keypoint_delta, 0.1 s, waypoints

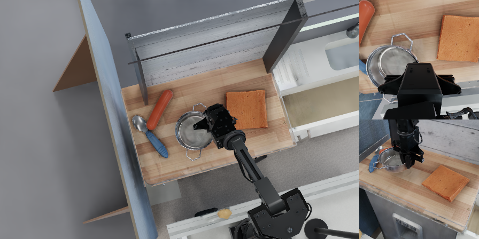R 86 1238 194, 0 100 -1, 99 0 12, 6. Camera 1300, 0 99 17, 100 0 0

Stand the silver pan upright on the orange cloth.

R534497513505501505492501504
